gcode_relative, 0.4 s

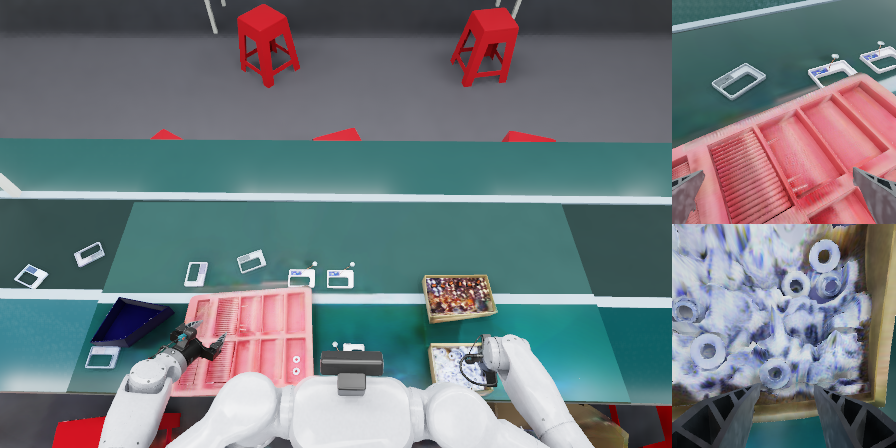R 191 -406 74, 15 -7 -99, 99 -1 15, 29. L 248 399 177, 74 -31 -60, -39 -92 -1, 83. Camera -97 19 1319, 53 2 -85, 2 -100 -1

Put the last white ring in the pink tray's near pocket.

T1 G91 G1 X1.4 Y-4.5 Z-21.2 A-1.3 B-2.1 C1.1 S29.0
